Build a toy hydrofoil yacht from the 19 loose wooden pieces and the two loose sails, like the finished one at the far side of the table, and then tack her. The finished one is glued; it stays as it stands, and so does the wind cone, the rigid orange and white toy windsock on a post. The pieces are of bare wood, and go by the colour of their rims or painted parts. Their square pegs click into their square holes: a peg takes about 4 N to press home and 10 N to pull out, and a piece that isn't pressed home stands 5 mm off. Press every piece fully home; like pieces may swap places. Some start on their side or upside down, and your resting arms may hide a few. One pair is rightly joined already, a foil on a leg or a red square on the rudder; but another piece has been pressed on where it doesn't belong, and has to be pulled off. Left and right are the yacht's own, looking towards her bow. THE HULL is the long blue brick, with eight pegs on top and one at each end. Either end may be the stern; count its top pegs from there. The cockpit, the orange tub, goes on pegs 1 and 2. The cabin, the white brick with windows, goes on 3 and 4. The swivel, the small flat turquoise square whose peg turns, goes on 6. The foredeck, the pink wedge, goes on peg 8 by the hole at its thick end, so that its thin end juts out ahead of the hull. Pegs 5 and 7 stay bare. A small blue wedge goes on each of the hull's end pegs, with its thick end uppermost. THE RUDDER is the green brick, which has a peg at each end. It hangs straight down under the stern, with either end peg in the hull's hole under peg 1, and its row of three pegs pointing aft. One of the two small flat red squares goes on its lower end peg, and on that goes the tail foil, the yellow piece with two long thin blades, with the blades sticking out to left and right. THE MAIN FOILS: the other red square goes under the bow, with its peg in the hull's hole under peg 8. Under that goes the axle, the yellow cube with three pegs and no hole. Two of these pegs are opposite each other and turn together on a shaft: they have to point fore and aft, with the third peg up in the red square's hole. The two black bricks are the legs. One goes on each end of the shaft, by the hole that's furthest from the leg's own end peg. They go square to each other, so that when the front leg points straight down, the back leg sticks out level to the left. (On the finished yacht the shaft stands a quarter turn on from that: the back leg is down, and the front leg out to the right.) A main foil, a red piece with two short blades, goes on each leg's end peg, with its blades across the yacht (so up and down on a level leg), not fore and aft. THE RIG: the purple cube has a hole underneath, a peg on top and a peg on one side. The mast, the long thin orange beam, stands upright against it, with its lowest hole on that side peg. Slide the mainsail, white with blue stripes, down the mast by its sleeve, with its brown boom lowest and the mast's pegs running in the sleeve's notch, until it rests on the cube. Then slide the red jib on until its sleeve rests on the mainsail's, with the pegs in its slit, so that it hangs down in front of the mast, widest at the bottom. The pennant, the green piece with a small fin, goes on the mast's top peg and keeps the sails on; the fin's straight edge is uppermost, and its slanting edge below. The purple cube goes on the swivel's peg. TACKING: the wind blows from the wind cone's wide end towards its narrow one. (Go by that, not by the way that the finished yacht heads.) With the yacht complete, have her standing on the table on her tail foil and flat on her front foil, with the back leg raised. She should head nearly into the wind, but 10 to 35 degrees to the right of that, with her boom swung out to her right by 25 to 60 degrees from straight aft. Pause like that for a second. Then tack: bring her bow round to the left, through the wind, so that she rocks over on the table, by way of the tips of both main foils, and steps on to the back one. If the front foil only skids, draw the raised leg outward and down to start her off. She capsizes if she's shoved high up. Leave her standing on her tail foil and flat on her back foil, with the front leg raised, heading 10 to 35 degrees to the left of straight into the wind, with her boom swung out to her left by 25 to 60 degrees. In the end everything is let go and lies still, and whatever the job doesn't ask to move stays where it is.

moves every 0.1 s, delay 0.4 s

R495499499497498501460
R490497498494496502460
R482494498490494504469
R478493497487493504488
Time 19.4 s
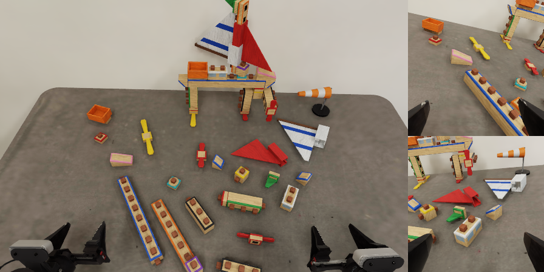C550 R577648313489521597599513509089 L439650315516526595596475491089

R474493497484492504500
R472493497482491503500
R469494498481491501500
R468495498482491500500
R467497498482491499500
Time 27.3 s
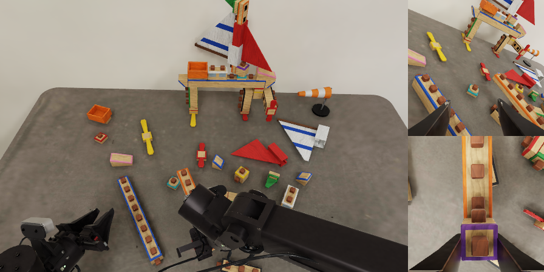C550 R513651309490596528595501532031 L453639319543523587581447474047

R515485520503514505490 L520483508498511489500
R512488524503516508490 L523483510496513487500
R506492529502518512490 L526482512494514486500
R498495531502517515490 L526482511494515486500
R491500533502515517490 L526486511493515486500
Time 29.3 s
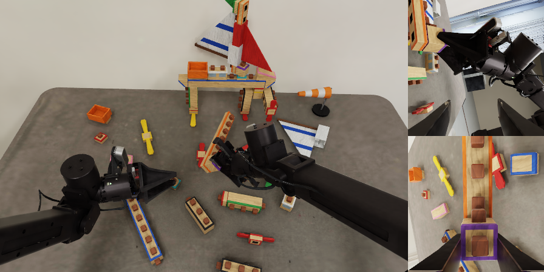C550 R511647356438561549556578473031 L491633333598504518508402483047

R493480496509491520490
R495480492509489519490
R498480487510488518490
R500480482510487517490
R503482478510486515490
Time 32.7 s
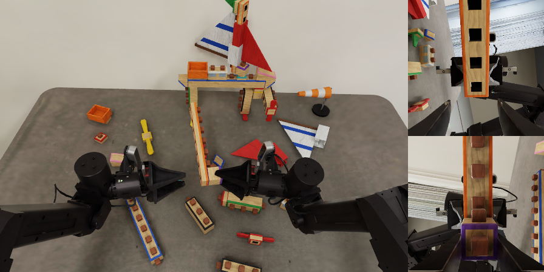C550 R511634336401495512497599513031 L497634333599503513505401485047

L509501502
L506500502
L505500502
L506501502
L507501502
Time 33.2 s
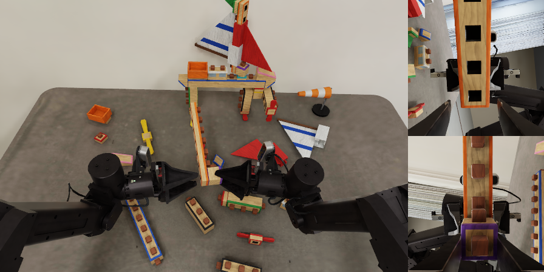C550 R511634336401495512497599513031 L503634334599502514504401485047

L507501502
L504501502498499500460
L501502502498499500460
L499502501498499500468
L499501501499499500470
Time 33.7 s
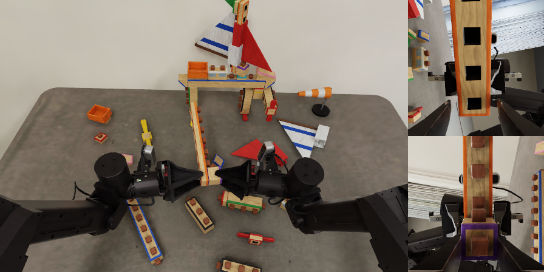C550 R511634336401495512497599513031 L505633334599502514504401484047

L499501501499499500470
L499501501499499500470
hold
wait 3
R503500503500502500490 L497501502
R506500506500503500490 L495501503
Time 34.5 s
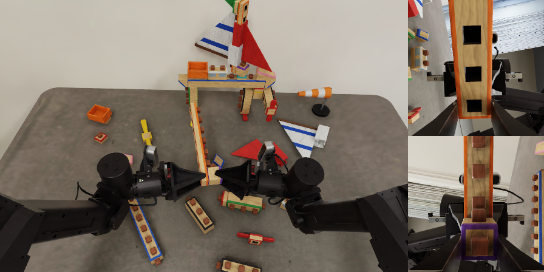C550 R511634336401495512497599514031 L506634334599502514504401485031

R507500507500503500490 L494501504500498500490
R509500508500504500490 L493501504
R510499510500505500490 L491501505
R511499511500505500490 L491501506
R512499513500506500490 L490501506500497501490
R512499513500506500490 L490501506500495501490
R512500513500506500490 L490502507500493501490
R512500514500507501490 L491502508500495502490
R501500502 L500499500500503504490
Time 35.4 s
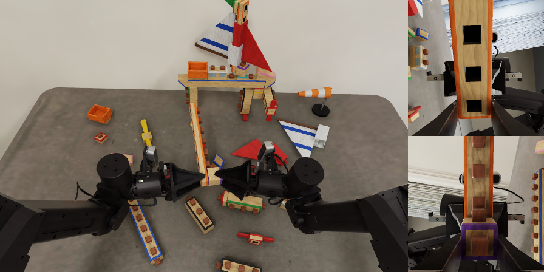C550 R511634336401495511497599513031 L506634334599502513504401486031

L502496497502507501490
R499504500 L502496497503508497490
R499504500 L502498497504504495490
R499503499 L502495496504500494490
L501494496504500496490
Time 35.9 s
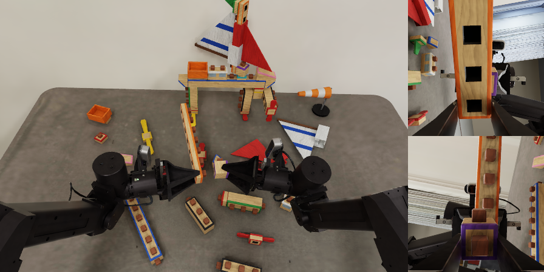C550 R514632340402494518497599516031 L503635337598506519508401489031

L501495497503501498490
L502496497503502499490
L502497497502502499490
L502497497
L502497497
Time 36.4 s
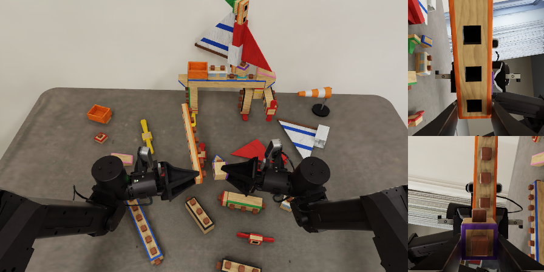C550 R514633339402494518497599514031 L503635337598500518503401487031

L501498498
hold
hold
hold
hold
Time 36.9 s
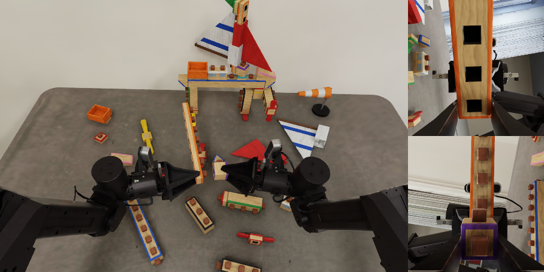C550 R514633339402494517497599514031 L503635336599499517502401486031

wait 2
R508497505500503499490 L492500507499498501490
R516494510500505499490 L485500513498495503490
R523489516500510499490 L480498524496491506490
R523487518500513498490 L480497530495489507490
R518489514500511498490 L484499526495491506490
R519491514499512497490 L482500524495490508490
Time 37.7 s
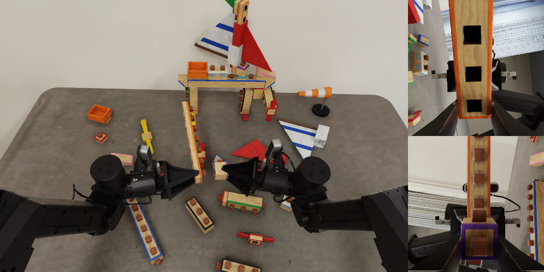C550 R517633341402495520498599513031 L500634338598500519503401486031

R523492514498514496490 L478497525494489509490
R522491514499514496490 L478496524495489509490
R525493512498515495490 L474498520493489510490
R529493512497516494490 L470498517492489512490
R523494509499513495490 L476498513494491510490
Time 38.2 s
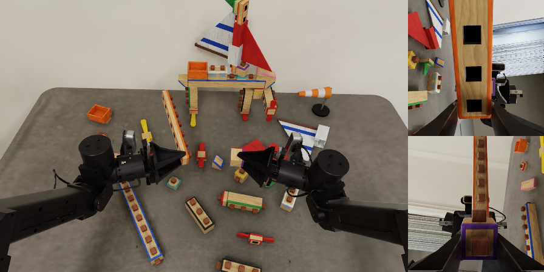C550 R526628347408499539504599511031 L492630350594512533515401493031

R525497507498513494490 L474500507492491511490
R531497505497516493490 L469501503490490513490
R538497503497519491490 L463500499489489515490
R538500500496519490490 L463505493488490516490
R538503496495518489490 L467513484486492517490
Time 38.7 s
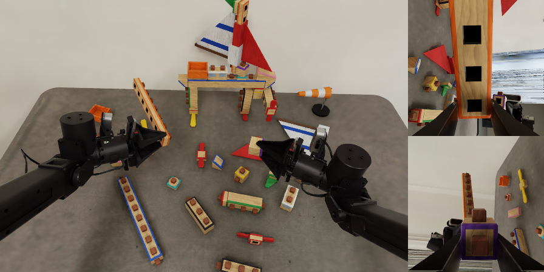C550 R537625351418508557513599505031 L481627358585528545529405505031

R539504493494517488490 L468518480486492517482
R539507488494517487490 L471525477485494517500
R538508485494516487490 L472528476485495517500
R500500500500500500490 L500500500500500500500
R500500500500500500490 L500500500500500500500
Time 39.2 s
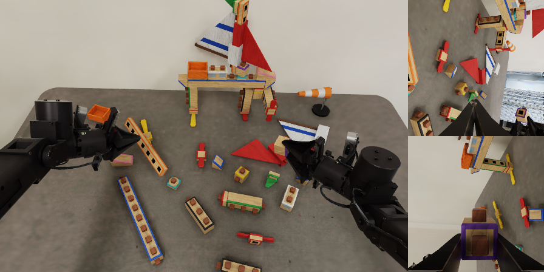C550 R554624350441523577527596492031 L465627355567554551549416525000

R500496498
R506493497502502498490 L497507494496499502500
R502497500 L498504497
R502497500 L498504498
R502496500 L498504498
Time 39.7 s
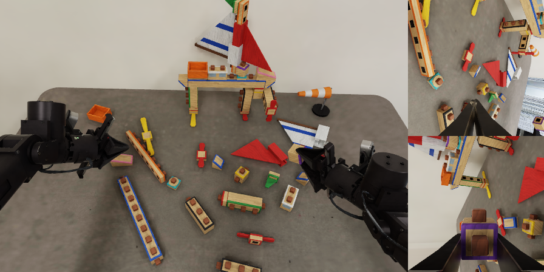C550 R560626347451531581533593484031 L460630352560563549556423531000

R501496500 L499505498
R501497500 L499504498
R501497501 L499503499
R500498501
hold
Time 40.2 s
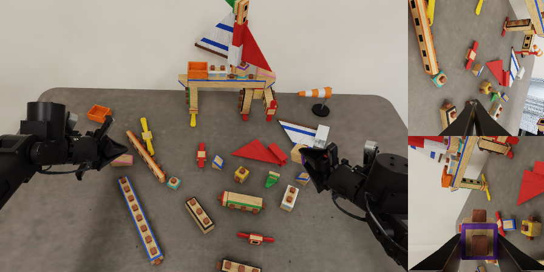C550 R561626347451531581533593484031 L460630352560563549556423531000

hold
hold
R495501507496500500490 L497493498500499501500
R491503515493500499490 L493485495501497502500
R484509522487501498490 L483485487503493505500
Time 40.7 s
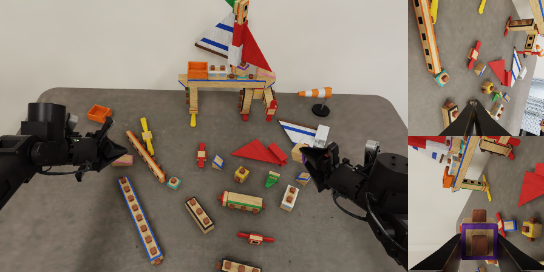C550 R561626347451531582534593485031 L460631352559564549556424532000

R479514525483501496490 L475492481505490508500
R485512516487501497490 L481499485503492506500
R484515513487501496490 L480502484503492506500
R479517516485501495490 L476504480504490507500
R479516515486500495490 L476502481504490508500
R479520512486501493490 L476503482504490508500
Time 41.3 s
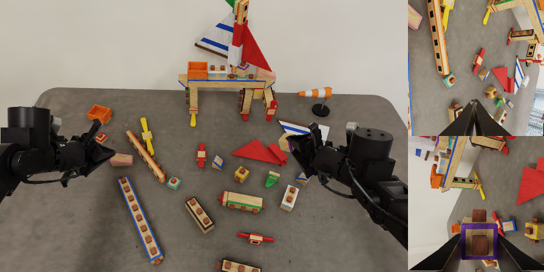C550 R554628357453545576537588471031 L452627346549566557558427535000

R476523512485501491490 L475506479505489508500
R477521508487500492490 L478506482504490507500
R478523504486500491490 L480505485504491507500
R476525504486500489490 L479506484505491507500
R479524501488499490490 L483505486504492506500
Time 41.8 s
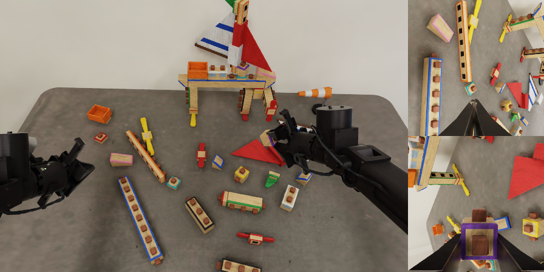C550 R542634366458565564546576454031 L440630335530567568561432541000

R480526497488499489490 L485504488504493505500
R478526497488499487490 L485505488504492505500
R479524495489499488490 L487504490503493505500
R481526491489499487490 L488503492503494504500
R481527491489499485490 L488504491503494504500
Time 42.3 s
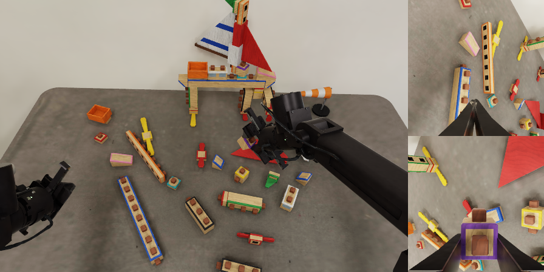C550 R531642368467580550558559444031 L432633327515566573561435546000

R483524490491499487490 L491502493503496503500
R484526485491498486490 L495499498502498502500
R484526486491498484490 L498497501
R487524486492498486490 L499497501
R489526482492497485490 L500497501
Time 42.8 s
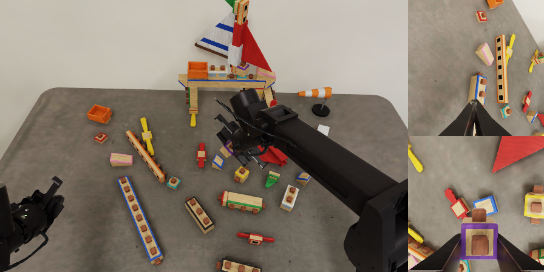C550 R520651366479590538570541441031 L427636323505565576561438550000

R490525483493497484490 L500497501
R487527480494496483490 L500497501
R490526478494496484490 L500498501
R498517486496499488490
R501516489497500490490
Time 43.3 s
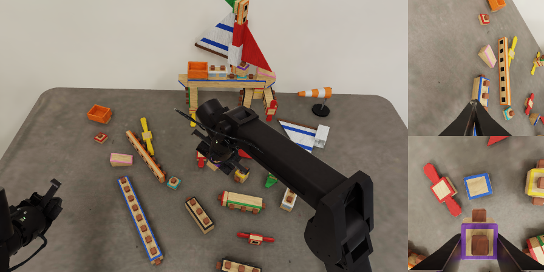C550 R510661361497596528580519444031 L427636323504565576561438549000

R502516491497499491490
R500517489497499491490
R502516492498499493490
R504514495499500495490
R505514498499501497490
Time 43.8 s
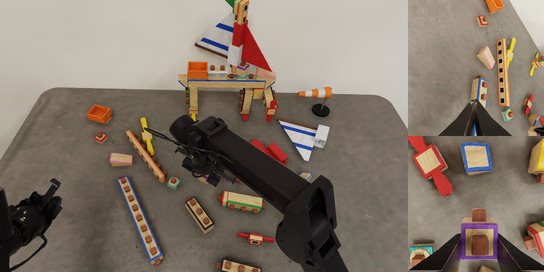C550 R506667356508597525585507447031 L427636323504564577561438549000

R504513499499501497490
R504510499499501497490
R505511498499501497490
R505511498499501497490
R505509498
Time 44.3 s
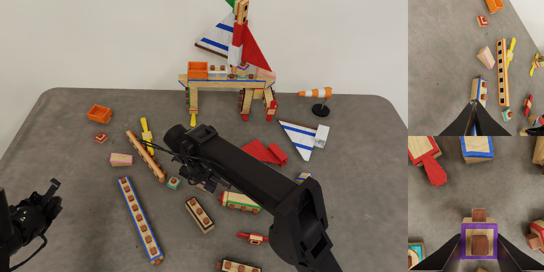C550 R505671354511596524586503448031 L427636323504564577561438549000

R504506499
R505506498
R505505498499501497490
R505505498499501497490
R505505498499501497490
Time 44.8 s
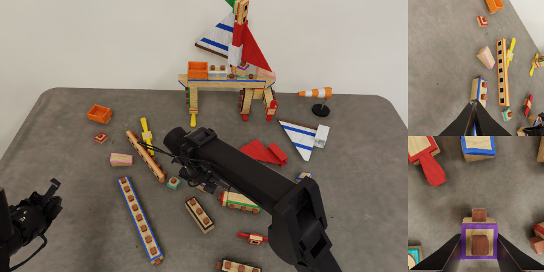C550 R505673354512596524586502448031 L427636323504564577561438549000

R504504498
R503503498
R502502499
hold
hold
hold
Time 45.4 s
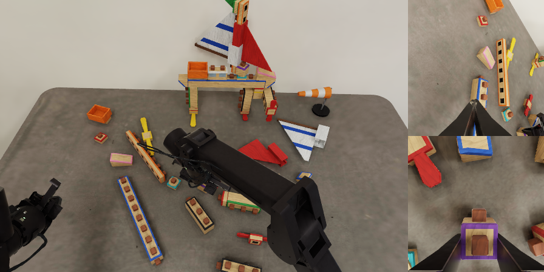C550 R506674354514596523585500448031 L427636323504564577561438549000

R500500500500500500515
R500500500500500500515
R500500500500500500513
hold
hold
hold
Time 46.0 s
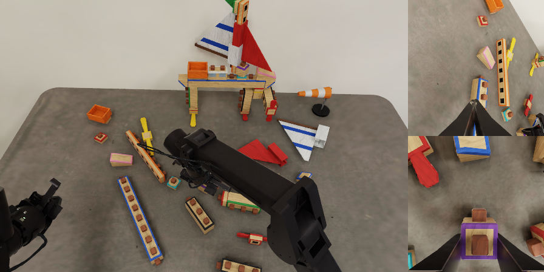C550 R506674354514596523585500448042 L427636323504564577561438549000

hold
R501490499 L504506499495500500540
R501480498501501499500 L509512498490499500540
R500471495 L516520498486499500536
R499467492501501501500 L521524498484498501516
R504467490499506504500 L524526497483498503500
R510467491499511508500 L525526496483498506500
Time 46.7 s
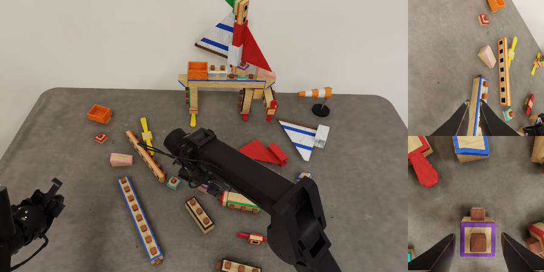C550 R507672354515596523585500447044 L429638323504568573561440552030

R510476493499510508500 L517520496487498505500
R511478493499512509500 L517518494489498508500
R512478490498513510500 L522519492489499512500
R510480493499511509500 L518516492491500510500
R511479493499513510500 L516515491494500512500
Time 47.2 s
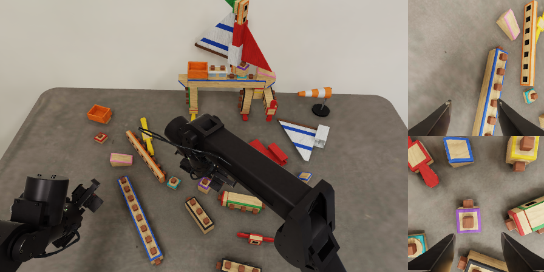C550 R510658351512597522579504439044 L441649322501584554565458564045

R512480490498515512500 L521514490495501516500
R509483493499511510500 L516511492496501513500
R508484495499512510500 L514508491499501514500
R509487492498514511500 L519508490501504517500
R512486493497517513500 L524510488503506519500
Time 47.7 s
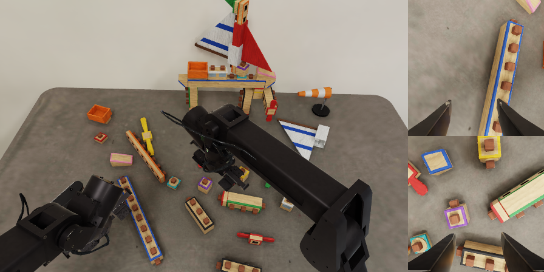C550 R517650346503598518563512423044 L454658318486589543574480565045

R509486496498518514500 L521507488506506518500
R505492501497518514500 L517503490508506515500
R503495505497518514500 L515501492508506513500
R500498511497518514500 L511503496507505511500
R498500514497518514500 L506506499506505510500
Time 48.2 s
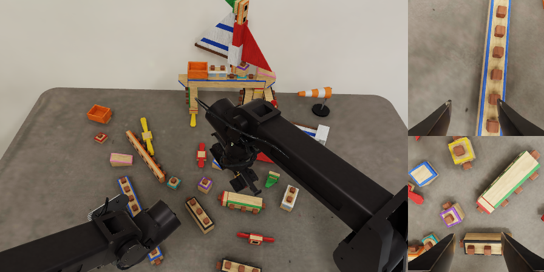C550 R522645343493599515543517411044 L465662314471583549582495557045

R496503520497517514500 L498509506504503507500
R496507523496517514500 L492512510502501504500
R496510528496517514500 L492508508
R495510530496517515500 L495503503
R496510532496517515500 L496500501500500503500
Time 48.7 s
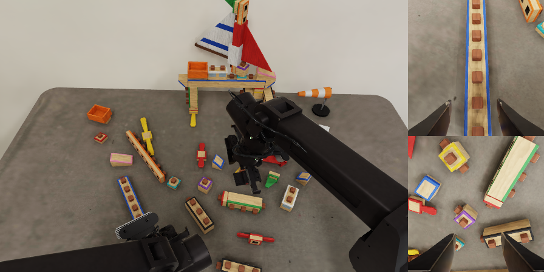C550 R523646348479597515512518402044 L471665312467573560587500549045

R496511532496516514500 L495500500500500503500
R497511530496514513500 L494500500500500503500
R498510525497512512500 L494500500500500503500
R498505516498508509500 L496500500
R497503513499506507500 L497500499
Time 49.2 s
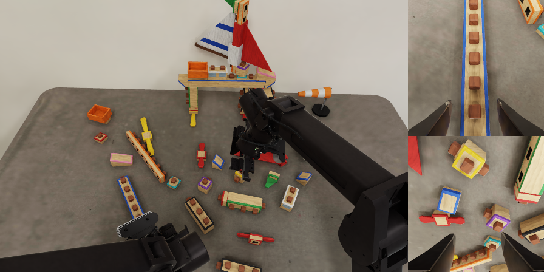C550 R524653362465592517482511402044 L471667314467573560587499549045

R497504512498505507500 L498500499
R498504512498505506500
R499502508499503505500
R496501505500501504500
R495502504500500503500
